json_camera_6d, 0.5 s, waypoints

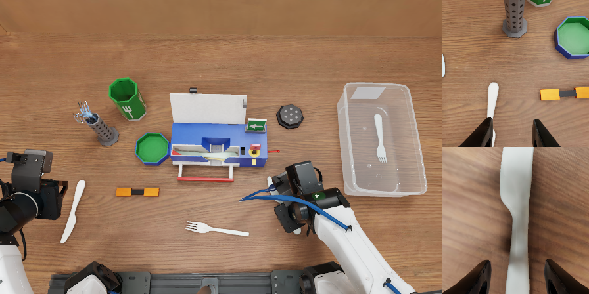R 181 174 820, -4 27 96, 88 -44 16, 40. L -350 82 666, 6 -25 97, 100 7 -5, 30. Camera 861, -1 -35 -94
{"right": {"position": [0.181, 0.174, 0.820], "rotation": [-0.472, -0.853, 0.223, 0.880, -0.445, 0.165], "gripper": 0.040}, "left": {"position": [-0.350, 0.082, 0.666], "rotation": [0.060, -0.967, -0.249, 0.996, 0.074, -0.045], "gripper": 0.030}}

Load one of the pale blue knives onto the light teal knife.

{"right": {"position": [0.183, 0.182, 0.836], "rotation": [-0.469, -0.854, 0.226, 0.883, -0.443, 0.158], "gripper": 0.041}, "left": {"position": [-0.351, 0.082, 0.666], "rotation": [0.073, -0.968, -0.242, 0.995, 0.086, -0.044], "gripper": 0.030}}
